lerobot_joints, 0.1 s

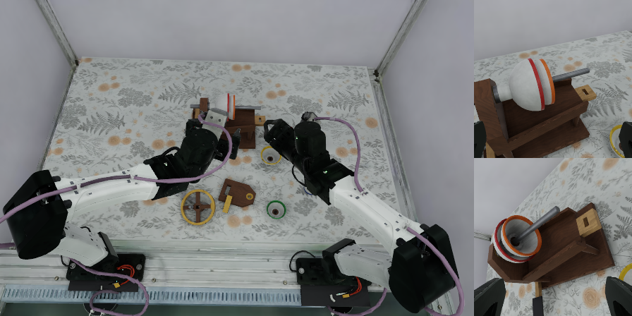R joints 29 64 38 0 4 56, 331 -139 198, 82 37 -44, -8 -68 -73, 69. L joints -55 82 51 9 -33 -12, 320 9 226, 89 -33 -32, -35 -94 0, 91. Camera -188 -18 956, 49 -2 -87, 1 -100 3
{"right_j1.pos": 28.7, "right_j2.pos": 64.1, "right_j3.pos": 38.2, "right_j4.pos": 0.0, "right_j5.pos": 4.1, "right_j6.pos": 55.6, "right_grip.pos": 76, "left_j1.pos": -55.4, "left_j2.pos": 82.0, "left_j3.pos": 51.2, "left_j4.pos": 9.0, "left_j5.pos": -32.8, "left_j6.pos": -12.1, "left_grip.pos": 100}

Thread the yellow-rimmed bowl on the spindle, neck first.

{"right_j1.pos": 30.5, "right_j2.pos": 66.4, "right_j3.pos": 36.6, "right_j4.pos": -9.6, "right_j5.pos": 8.5, "right_j6.pos": 33.9, "right_grip.pos": 82, "left_j1.pos": -55.4, "left_j2.pos": 82.0, "left_j3.pos": 51.2, "left_j4.pos": 9.0, "left_j5.pos": -32.8, "left_j6.pos": -12.1, "left_grip.pos": 100}
